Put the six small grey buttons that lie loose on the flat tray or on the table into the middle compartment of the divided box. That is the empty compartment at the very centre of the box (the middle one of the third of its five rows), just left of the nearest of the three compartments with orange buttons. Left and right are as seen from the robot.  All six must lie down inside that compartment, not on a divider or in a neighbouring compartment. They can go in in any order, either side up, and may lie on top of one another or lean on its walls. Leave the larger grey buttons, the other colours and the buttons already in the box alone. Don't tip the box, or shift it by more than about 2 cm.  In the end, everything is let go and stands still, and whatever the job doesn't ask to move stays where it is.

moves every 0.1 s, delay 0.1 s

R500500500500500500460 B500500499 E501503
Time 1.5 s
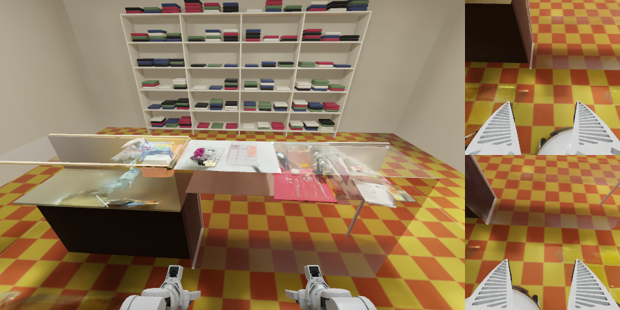C530 R569716348504587549600496499119e554610231 L449717347500587549600501499118e438610230 E500530

R500500500500500500460
R500500500500500500460
R500500500500500500460
R500500500500500500460
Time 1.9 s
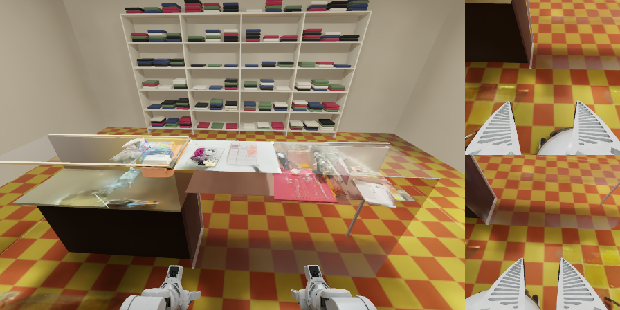C530 R569716348504587549600496499042e554610231 L449717347500587549600501499118e438610230 E500530

R500500500500500500482
hold
hold
hold
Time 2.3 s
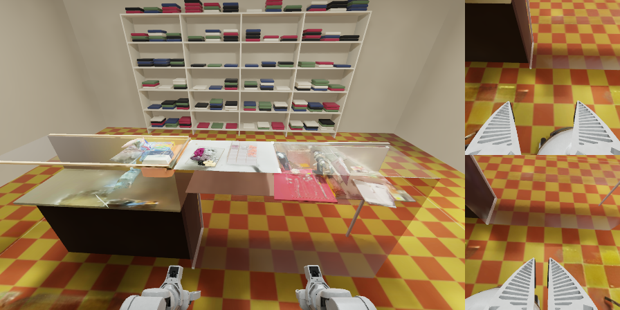C530 R569716348504587549600496499024e554610231 L449717347500587549600501499118e438610230 E500530

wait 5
R504497504501501500500e500500502
R514488517503503498500e500501507
R531474537507506496500e500502516
R546458555511508495500e500502525
R561442568514511494500e500501533
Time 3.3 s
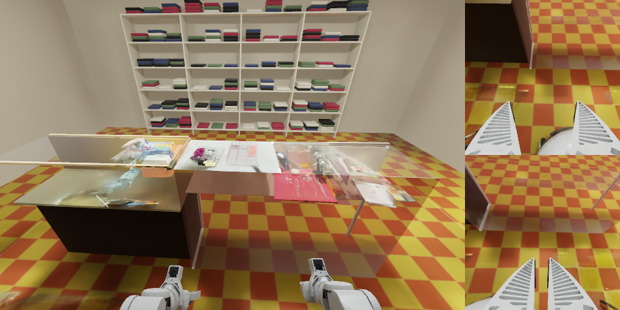C530 R580708359512583555599491492024e554610237 L449717347500587549600501499118e438610230 E500530

R574426576517515493500e500500541
R586409578519518492500e500497547
R596394573521520492500e500494552
R559430544514512495500e500495533
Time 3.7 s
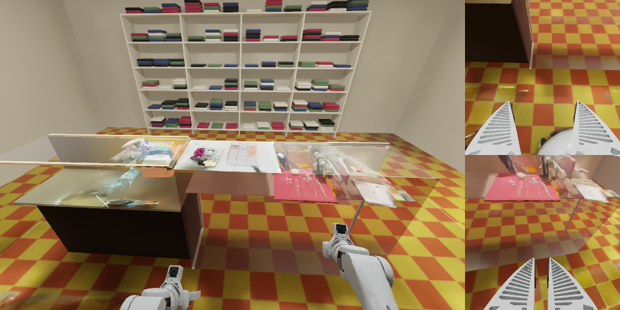C530 R616675388535565567593486465024e554609253 L449717347500587549600501499118e438610230 E500530

R562423536515514496500e500492535
R595395532519522495500e501486550
R567419523515515496500e501489537
R564417513516516498500e500485539
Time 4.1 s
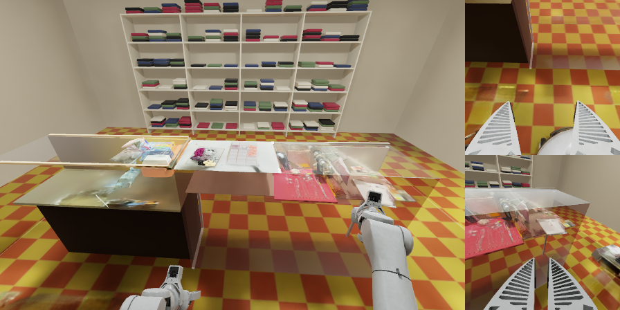C530 R644643399554548569582490443024e554605269 L449717347500587549600501499118e438610230 E500530

R596395495520526498500e502476553
R567419497515518498500e502481539
R560425487515518500500e501477539
R586415458519528503500e502465551
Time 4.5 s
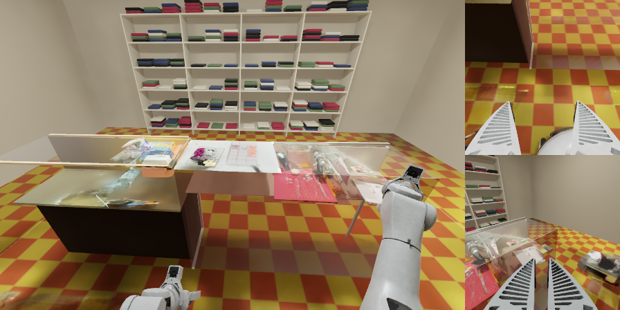C530 R674613395573534559562504421024e555596286 L449717347500587549600501499118e438610230 E500530

R593408438523534505500e503454558
R576428429523533508500e501447555
R559452421522532512500e501442550
R540477420521531515500e501438545
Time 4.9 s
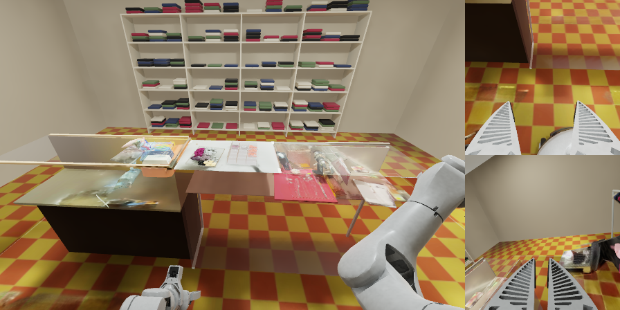C530 R709587363591532527515534407024e556578305 L449717347500587549600501499118e438610230 E500530

R521499424519530518500e500436538
R501518435517527521500e500433532
R482531448516524522500e499432526
R464540463514521524500e497432519
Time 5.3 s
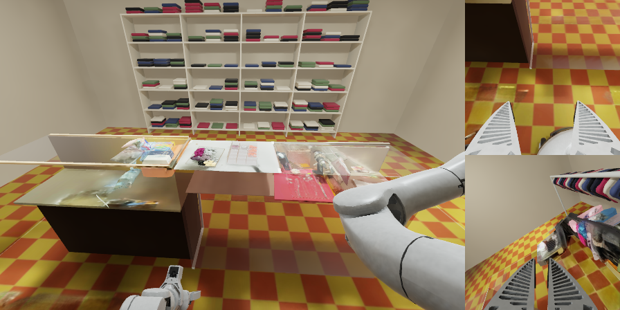C530 R712596332584555499466550420024e556554318 L449717347500587549600501499118e438610230 E500530

R448544478513518525500e497433513
R436543492511515526500e496434507
R426538505510512526500e496437502
R421530515509509525500e495440498
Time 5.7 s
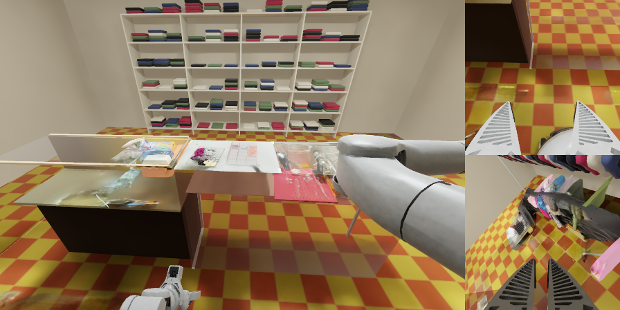C530 R690615325560580492435542437024e555532322 L449717347500587549600501499118e438610230 E500530

R417522521507506523500e494444494
R417514524506503522500e493448491
R419506525505501520500e494453489
R424499523504500518500e494457487
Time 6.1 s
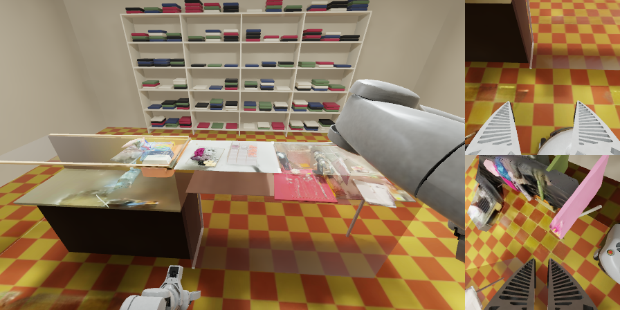C530 R652627332526597496419519445024e553509320 L449717347500587549600501499118e438610230 E500530

R430494521504499516500e494462487
R439491518503498513500e494468487
R449490514502498511500e495474488
R459490511501498509500e496480490
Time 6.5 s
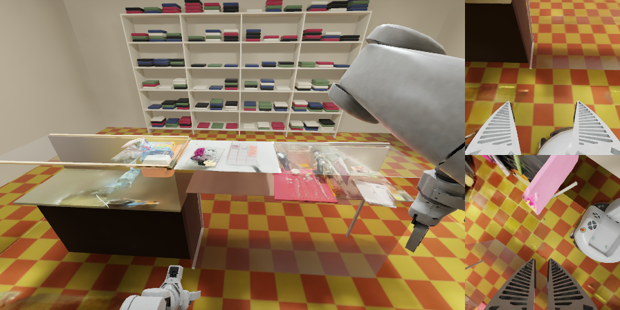C530 R626625339506600500418505443024e551497315 L449717347500587549600501499118e438610230 E500530

R471492507500498506500e497485492
R483495504500499503500e497491495
R493497501e498495497
R497499499
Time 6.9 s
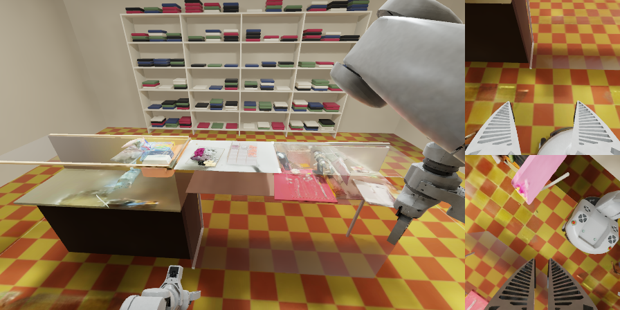C530 R618623342500600500418500442024e551493313 L449717347500587549600501499118e438610230 E500530

R498500498
R499500498
R499500498
R499500498
R499500498
R499500498
R499501498
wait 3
B505499503
B510498507
B515497510
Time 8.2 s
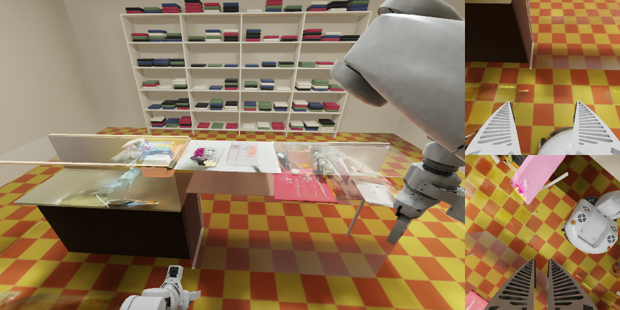C530 R617623341500600500418500442024e550492314 L449717347500587549600501499118e438610231 E500530

B518495512
B520494513
B521494513
B521493513
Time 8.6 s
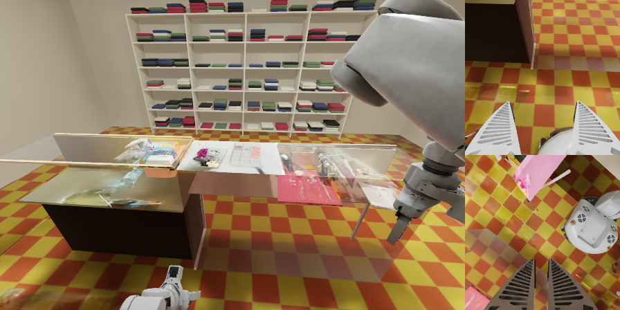C530 R621624343500600500419500442024e554493315 L453718348500587549600501499118e442610232 E500530

B521493513
B521493513
B521493513
B521493513
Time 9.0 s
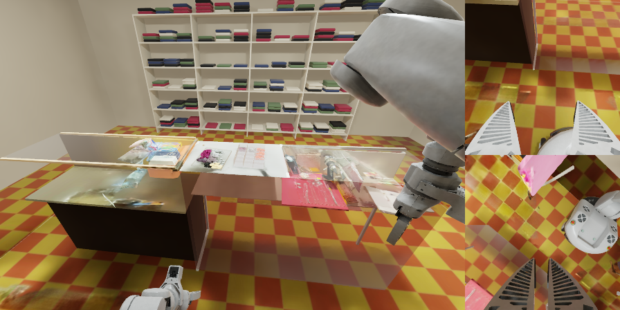C530 R620624344500600500418500443024e553493316 L451718351500587549600501498118e439610235 E500530

B521493513
B521493513
B521493513
B521494513
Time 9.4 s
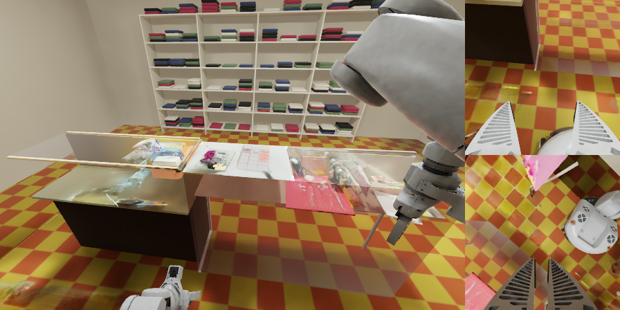C530 R620623341500600500418500442024e553492313 L451717347500587549600501499118e440610230 E500530

B521494513
B521494513
B521493513
B520493513
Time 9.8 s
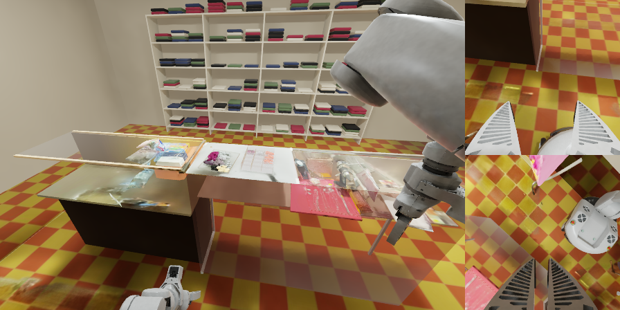C529 R616625343500600500418500442024e549494315 L447719349500587549600501499118e436611233 E500530

B520493513
B520493513
B521493513
B521493513
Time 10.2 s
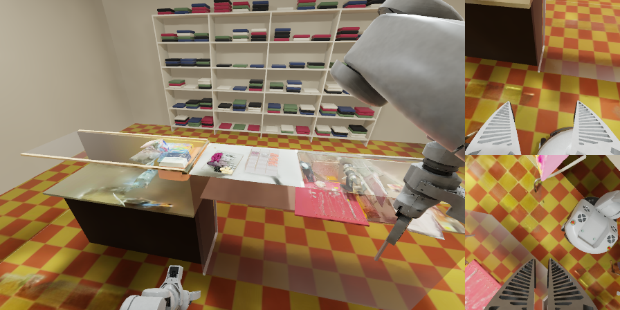C530 R619622341500600500418500442024e552491313 L450716346500587549600501499118e439609230 E500530

B521493514
B521493513
B521493513
B521493513
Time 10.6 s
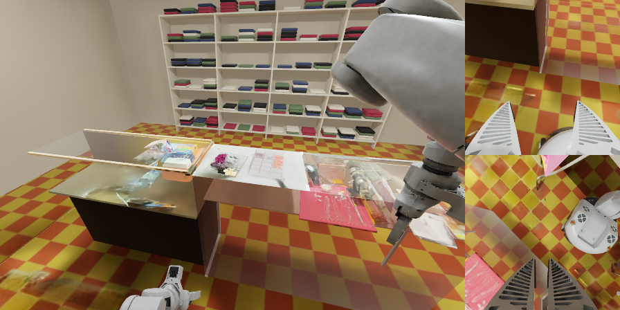C529 R618622344500600500418500443024e551491316 L449716350500587549600501498118e438608234 E500530

B521493513
B521493513
B520493513
B520493513
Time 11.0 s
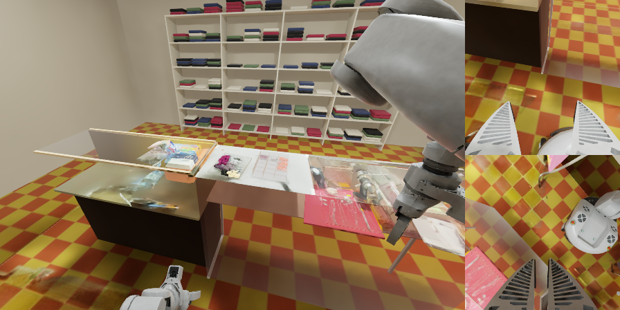C529 R621622343500600500418500442024e554491314 L452716348500587549600501499118e441608232 E500530

B520493513
B520493513
B521493513
B521493513
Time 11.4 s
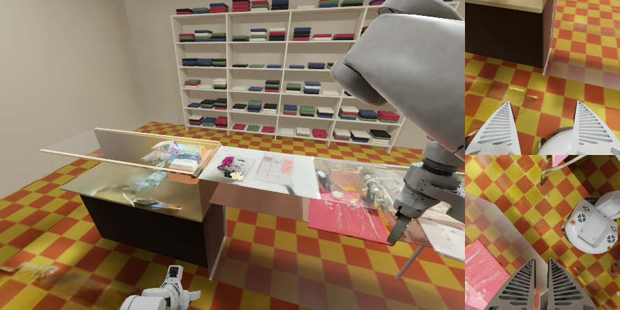C530 R617624341500600500418500443024e550492313 L449718347500587549600501498118e437610231 E500530

B521493513
B521493513
B521493513
B520493513
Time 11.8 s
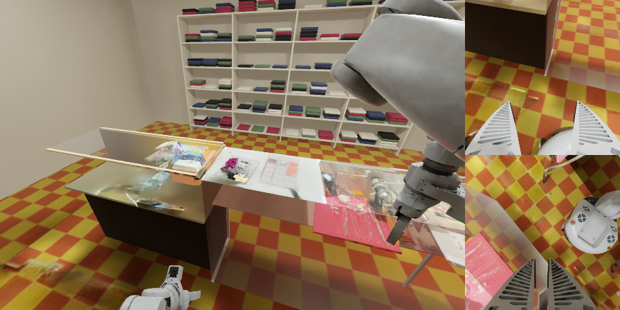C530 R620626347500600500419500441024e553495318 L451720350499587549600501500118e441612234 E500530

B520493513
B520493513
B520493513
B521493514
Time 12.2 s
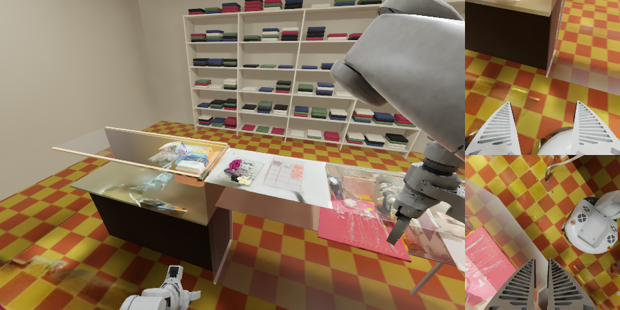C529 R621622341500600500418500443024e554490314 L453715348500587549600501498118e441608232 E500530

B521493513
B521493513
B521493513
B520494513
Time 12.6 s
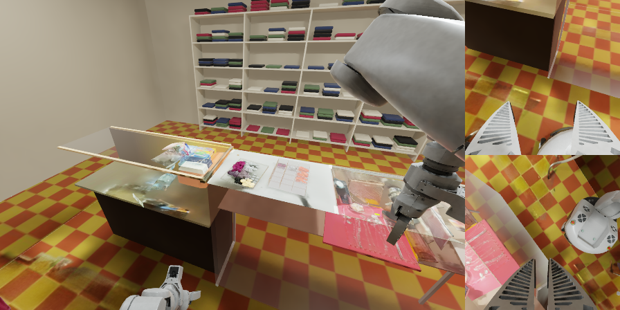C529 R616622340500600500418500442024e549491312 L447716345500587549600501499118e436609229 E500530

B520494513
B520494513
B521494513
B521494513
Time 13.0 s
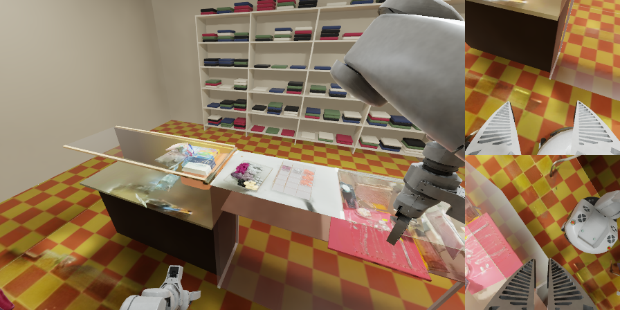C529 R623623345500600500419500442024e556492316 L454717349500587549600501499118e443609233 E500530

B521495513
B521495513
B521495513
B521496513
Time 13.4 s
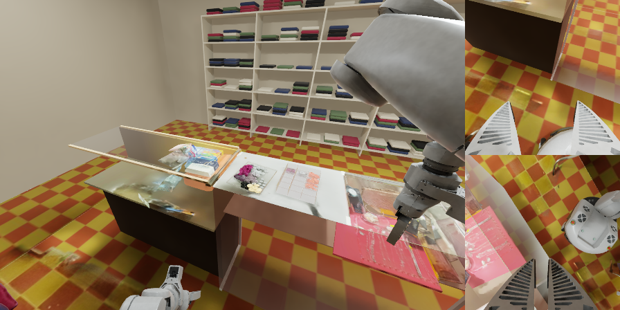C530 R618624341500600500418500443024e551493314 L450718348500587549600501498118e437610232 E500530

B522496513
B522497513
B522497513
B522497513
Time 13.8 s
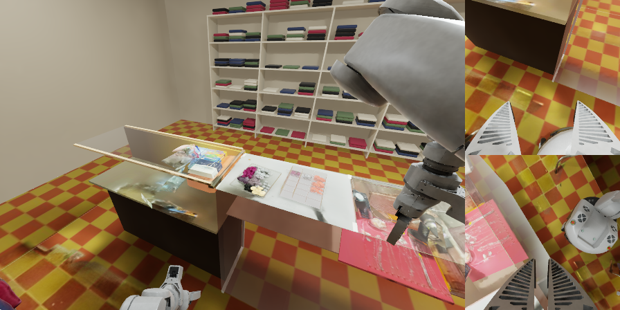C530 R619625343500600500418500442024e552494315 L450719349500587549600501499118e439611232 E500530

B522496513
B522496513
B521496514
B521496513
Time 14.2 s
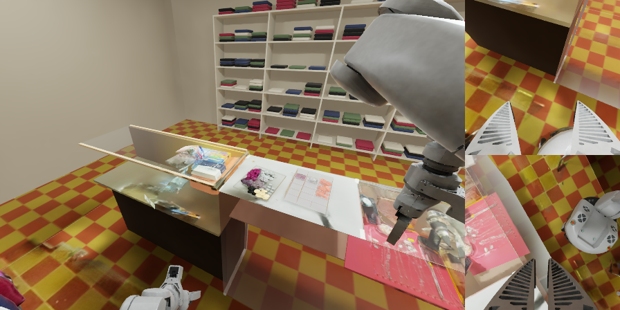C530 R616627342500600500419500442024e549496314 L447721347500587549600501500118e437613230 E500530

B521497513
B522497513
B522497513
B522496513
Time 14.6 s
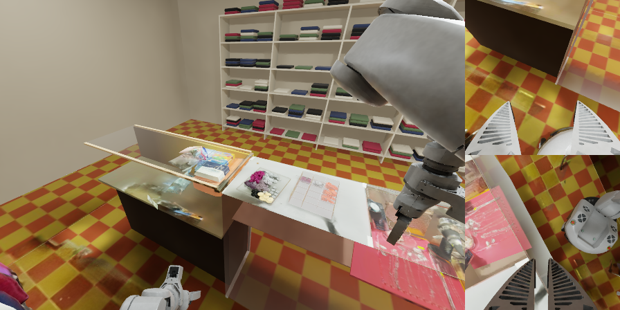C529 R620623344500600500418500442024e553492316 L451717349500587549600501499118e440610233 E500530

B522496513
B522496513
B522496513
B522497513
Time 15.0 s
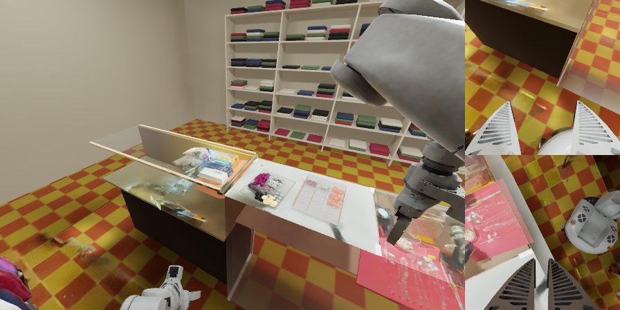C530 R619623341500600500418500443024e552492313 L450717348500587549600501498118e439610231 E500530

B522497513
B522497513
B522496513
B521496513
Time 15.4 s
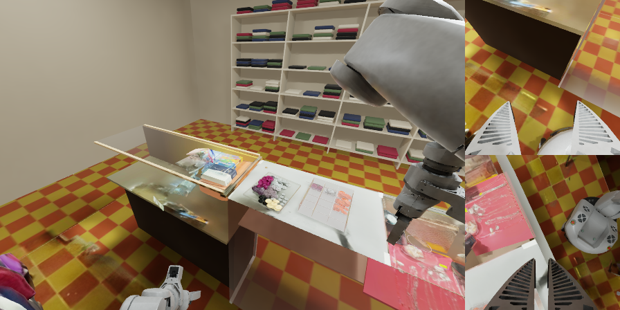C530 R619623342500600500418500443024e552492314 L451717348500587549600501499118e439610232 E500530

B521496513
B521496513
B522496513
B522496513
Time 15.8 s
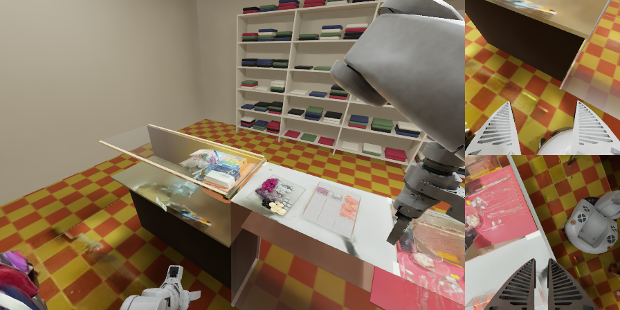C529 R624624345500600500418500443024e557493317 L455718351500587549600501498118e443610235 E500530

B522496513
B522497513
B522497513
B522497513
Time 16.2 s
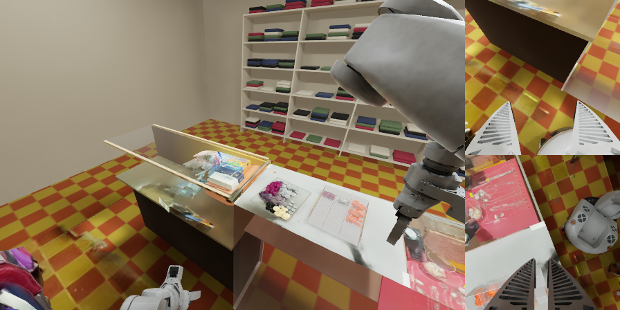C530 R620623341500600500418500442024e553492312 L451717346500587549600501499118e440610230 E500530

B522496513
B522496513
B522496513
B522496513
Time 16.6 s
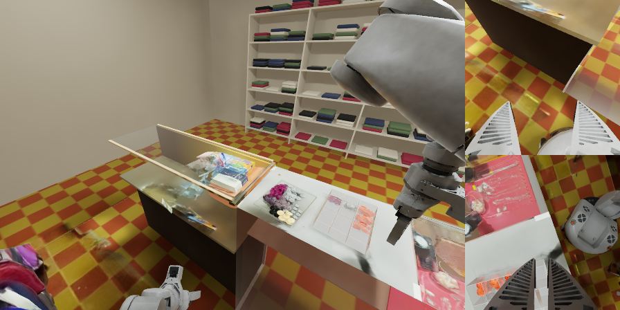C530 R618624341500600500418500443024e551493314 L449718348500587549600501498118e437610232 E500530

B522496513
B522496513
B522496513
B522496513
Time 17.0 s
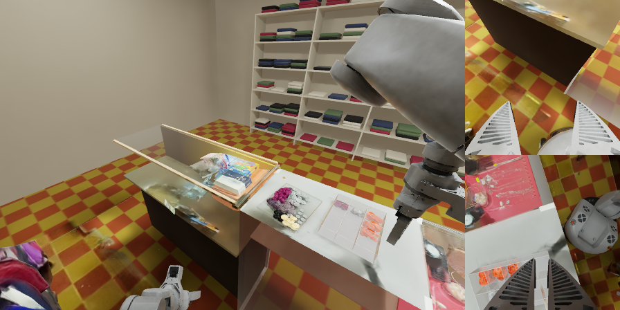C530 R619626344500600500418500442024e552495316 L451720350500587549600501499118e439612233 E500530

B522496513
B522496513
B522496513
B522496513
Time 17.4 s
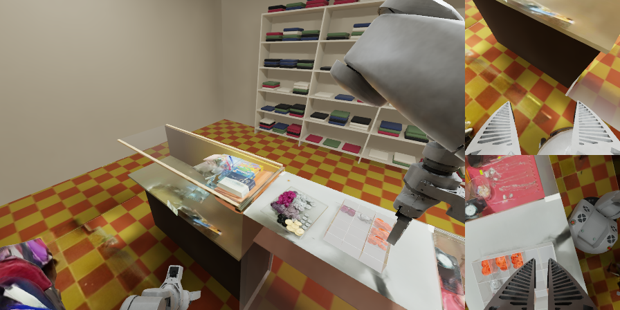C529 R617624338500600500417500444024e549493311 L448718346501587549600501497118e435610230 E500530

B522496513
B522496513
B522496513
B522496513
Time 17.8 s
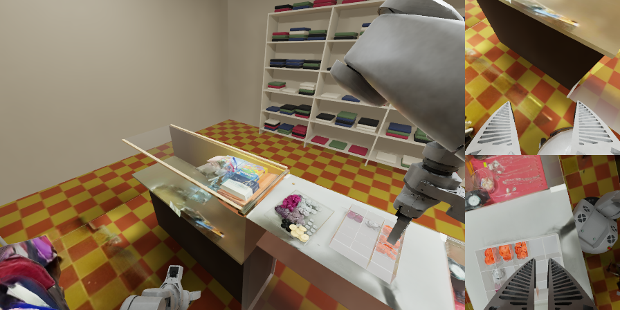C529 R618626342500600500418500443024e551494314 L449719349500587549600501499118e438612232 E500530

B522496513
B522496513
B522496513
B522496513
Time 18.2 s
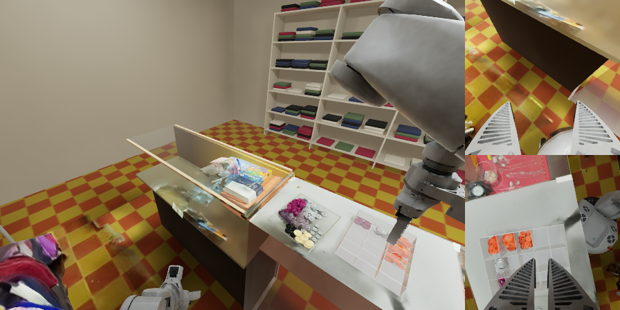C529 R620623342500600500418500442024e553492314 L451717347500587549600501499118e440609231 E500530

B522496513
B522496513
B522496513
B522496513
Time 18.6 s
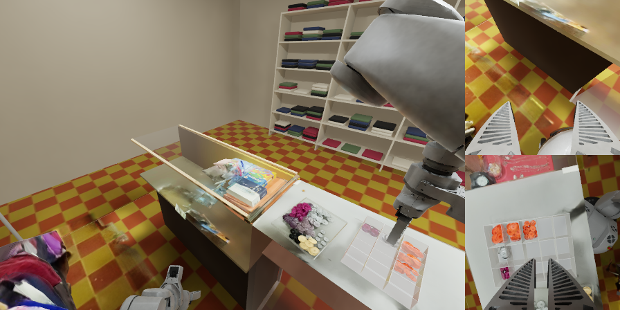C530 R616625341500600500418500443024e549494314 L447719348500587549600501498118e435612232 E500530

B522496513
B522496513
B522496513
B522496513
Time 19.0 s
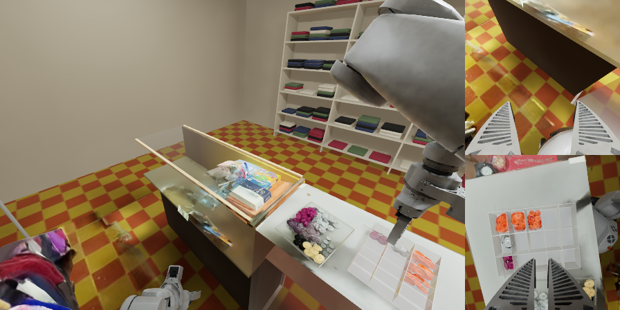C530 R618625342500600500418500442024e551494313 L449719347500587549600501499118e438612231 E500530

B517497509
B512498505
B507499503
hold
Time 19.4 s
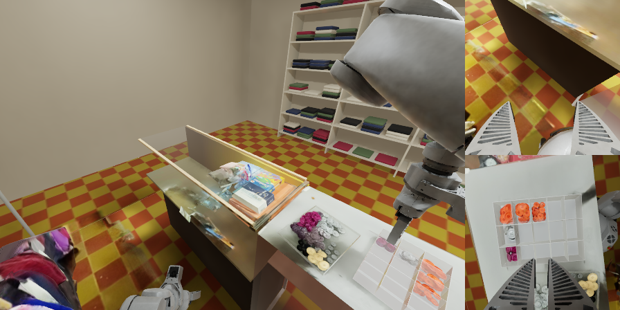C529 R617627342500600500418500443024e550496314 L448721348500587549600501498118e437613232 E500530

hold
hold
hold
E328608
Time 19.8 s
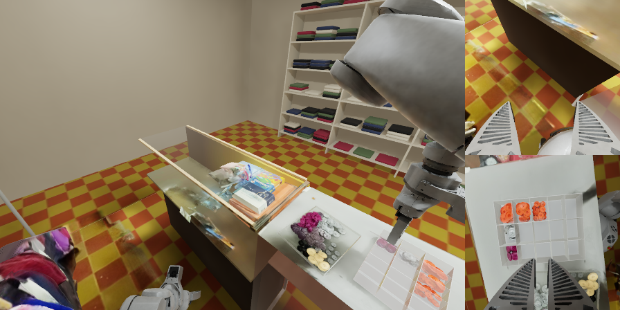C530 R617624336500600500418500443024e550493308 L448718343500587549600501498118e436610226 E492535

E328608
E372564
E445515
E488502
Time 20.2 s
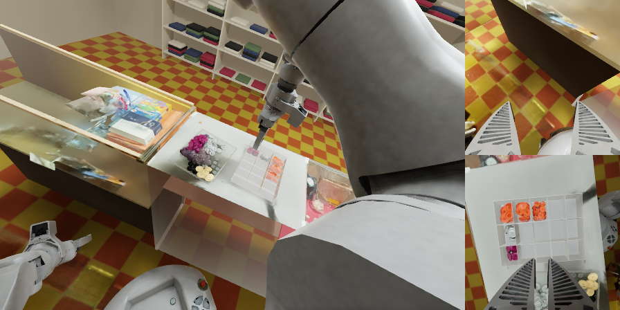C545 R553618378500600500454500411024e507487322 L401712305477587543589501545118e445605197 E468551

hold
hold
R494502500500505500500
R489505499500509500500
R486506499500511500500e505491497
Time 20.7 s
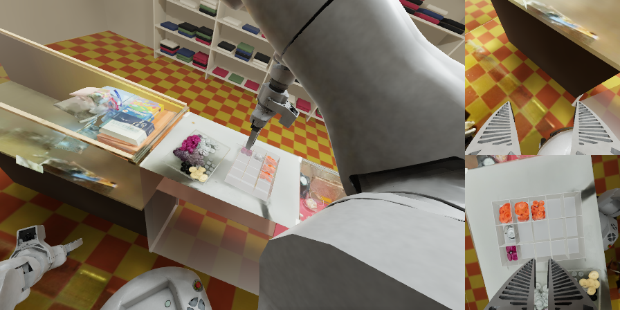C544 R546620379500600499452500412024e504487322 L399712302476587543588501548118e446605195 E466551

R490503501501509500500e510487499
R491500502501510500500
R489503500500511500500
R486505500500512500500e508492501
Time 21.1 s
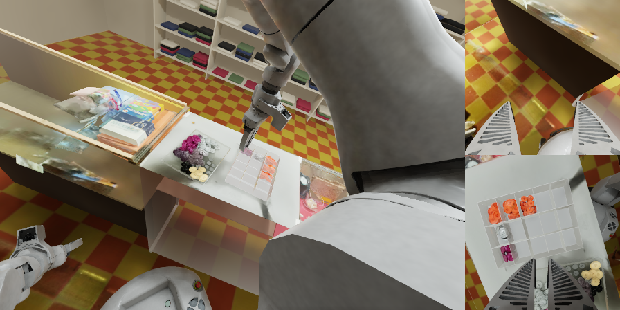C544 R543621379500600500441500419024e505485321 L399712302476587543588501548118e446605195 E466551

R490504499500509500500e513489502
R492500502501510500500
R489503500500511500500
R486506500500512500500e510495503
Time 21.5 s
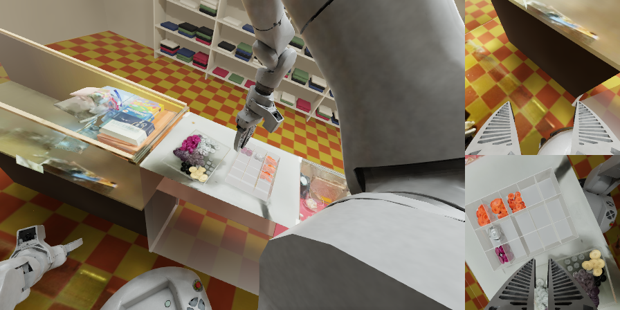C544 R537624379500600500429500430024e508482322 L399712302476587543588501548118e446605195 E466551

R491506499500509500500e516491505
R490501501501510501500
R488503501500512501500
R486505499500512500500e511497505
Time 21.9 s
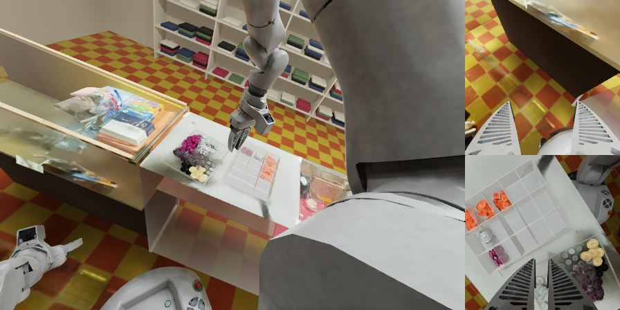C544 R532626379499600501419500441024e511481323 L399712302476587543588501548118e446605195 E466551

R490506498500509500500e516494507
R490502500500510501500
R488503500500511501500
R487506498499510500500e512499506
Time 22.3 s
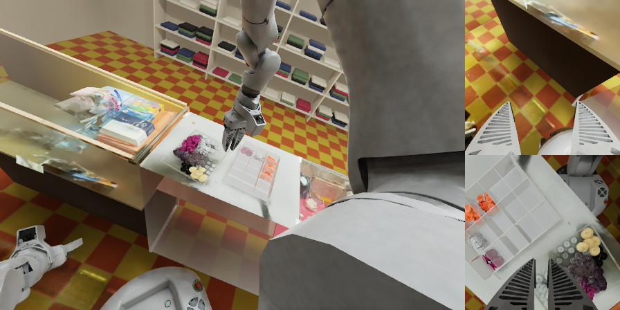C544 R529628379499600501413500451024e514481325 L399712302476587543588501548118e446605195 E466551

R490506497499509499500e517498508
R491502500500510501500
R491502499500509501500
R491503498500507500500
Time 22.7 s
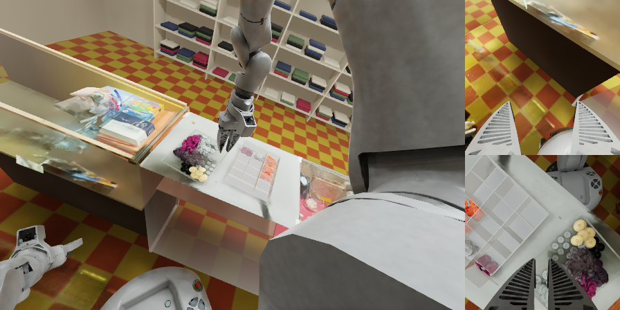C544 R524630379500600501407500464024e518481327 L399712302476587543588501548118e446605195 E466551

R492504497499506500500e513499506
R493505497499506500500e517499507
R493501500500506501500
R494501499500504501500
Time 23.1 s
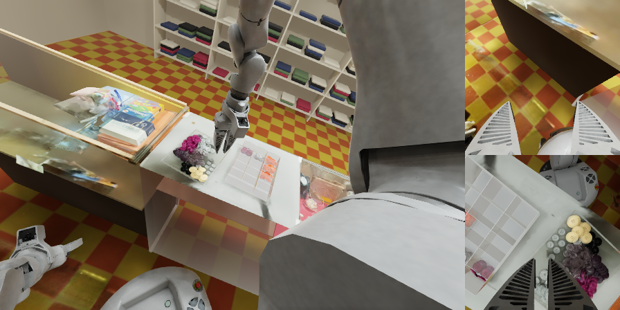C544 R522632378500600501404500471024e520481328 L399712302476587543588501548118e446605195 E466551

R494501499500504501500
R495501499500504500500
R495502498499504500500e506501503
R495503497499503500500e507501504
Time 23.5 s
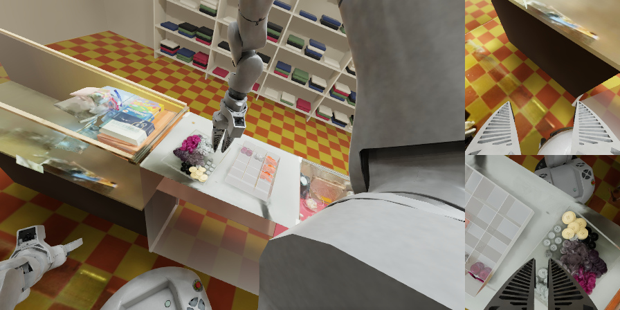C544 R520632379500600501403500476024e521481329 L399712302476587543588501548118e446605195 E466551

R496502498500503501500
R496500499500503500500
R496500500500503500500
R495501499
